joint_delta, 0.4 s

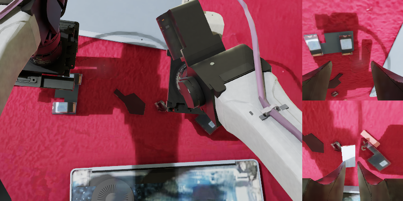R joints 25 115 86 -38 4 28, 398 -26 52, 39 11 -91, -3 -99 -13, 19. L joints -6 128 108 -63 -12 -92, 463 177 51, 15 20 -97, 99 -6 14, 65. Camera 158 12 702, 35 2 -94, 1 -100 -2

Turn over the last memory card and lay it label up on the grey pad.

R470391367682340413487 L551357338644680614501
